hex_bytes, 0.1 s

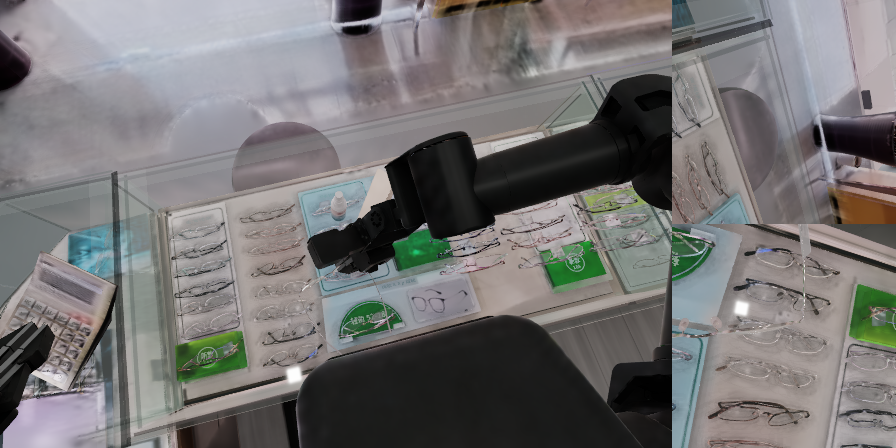R 17 682 138, -38 91 -17, -42 0 91, 3. L -402 505 2, 15 58 80, 99 -3 -17, 13. Camera 732, 0 95 30, 100 0 0

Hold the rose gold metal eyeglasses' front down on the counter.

8098027F77D980384CFFF8008008008057FE805EA6
